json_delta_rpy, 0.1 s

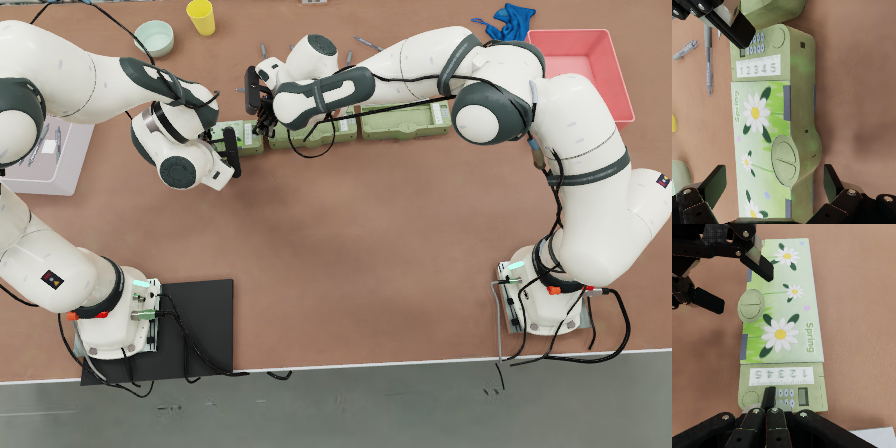R 428 181 69, -3 55 -84, 100 5 -1, 0. L 390 304 63, 63 4 -78, -78 -4 -63, 88. Camera -247 -3 1105, 35 -2 -94, -5 -100 0

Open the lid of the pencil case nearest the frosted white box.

{"right": {"position": {"x": -0.2, "y": -0.2, "z": 0.4}}, "left": {"position": {"x": -0.2, "y": -0.1, "z": 0.5}, "grip": 1.00}}
